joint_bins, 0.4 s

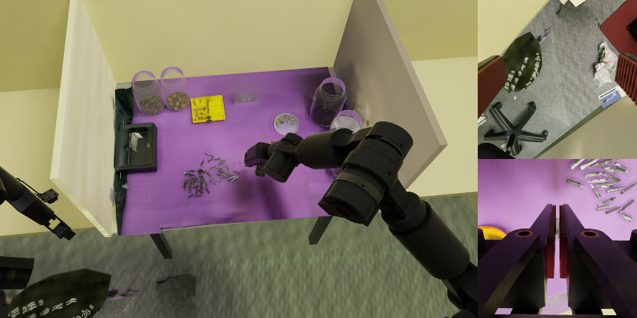R joints -128 -102 111 -95 -3 -8 62, 580 -71 70, 38 23 -90, 10 95 29, 3. L joints 43 63 -94 -113 -65 142 -17, 379 452 187, 2 -4 -100, -69 -72 2, 86. Camera -13 23 1155, 49 -5 -87, -10 -100 0

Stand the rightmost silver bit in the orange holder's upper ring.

138 130 115 132 112 88 97 1 128 128 128 128 128 128 128 255
